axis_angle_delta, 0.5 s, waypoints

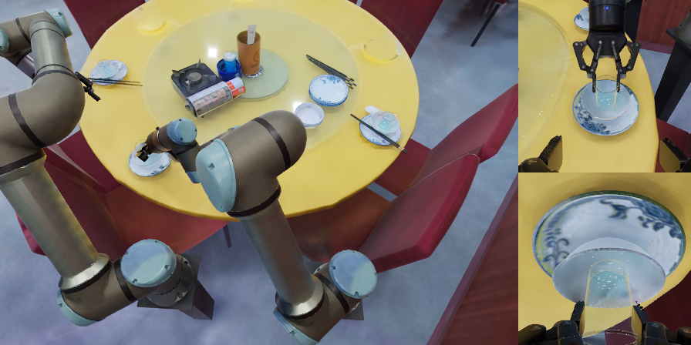R 433 410 89, 27 66 -70, -92 38 0, 45. L 499 575 208, -27 -66 -70, -93 38 0, 87. Camera -181 -21 979, 52 2 -86, 5 -100 1

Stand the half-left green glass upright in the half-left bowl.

right position: -0.1 -0.1 -1.8; rotation: -0.88 0.48 0.06 0.3; gripper: 0.6
left gripper: 8.8
